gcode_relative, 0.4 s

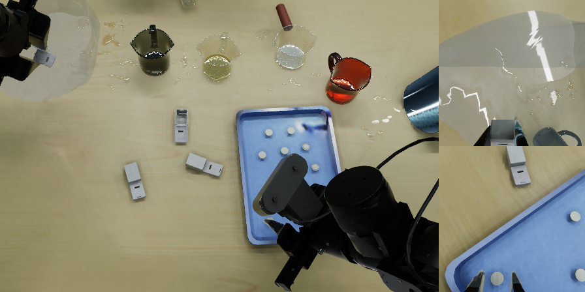R 189 -92 36, 39 56 -73, 82 -57 0, 20. L 407 239 86, 31 -12 -94, 87 -37 33, 18. Camera 2 12 711, 40 -4 -92, 0 -100 4

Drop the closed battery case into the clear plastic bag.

T1 G91 G1 X-0.6 Y0.6 Z-0.1 A-0.1 B0.0 C0.2 S20.0
T2 G91 G1 X45.1 Y-1.1 Z-6.5 A1.9 B-4.1 C1.0 S3.0
